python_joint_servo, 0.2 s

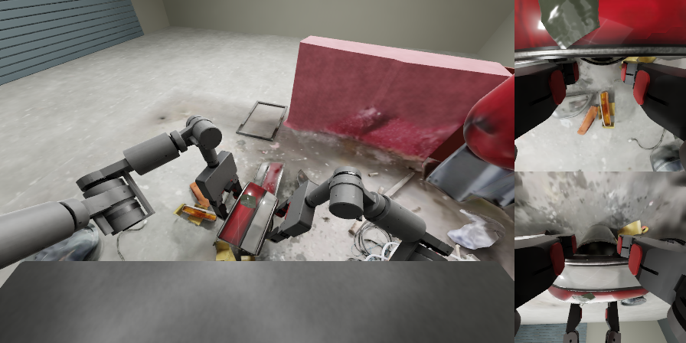R joints 134 -89 30 96 40 -95 2, 455 -79 236, 12 31 -94, -93 37 0, 106. L joints -142 -101 149 -54 -46 90 63, 543 120 238, -8 -13 -99, -88 48 1, 106. Torso joints 56. Base. Camera 136 2 995, 64 0 -77, 0 -100 0
right.servo_j([2.333, -1.555, 0.530, 1.672, 0.705, -1.654, 0.034])
right.gripper.move(0.106)
left.servo_j([-2.482, -1.770, 2.593, -0.935, -0.804, 1.567, 1.107])
left.gripper.move(0.106)
torso.move(0.056)
base.move(0.000, 0.000, 0.000)

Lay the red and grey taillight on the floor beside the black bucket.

right.servo_j([2.332, -1.558, 0.528, 1.671, 0.700, -1.651, 0.035])
left.servo_j([-2.466, -1.783, 2.549, -0.939, -0.774, 1.583, 1.121])
left.gripper.move(0.105)
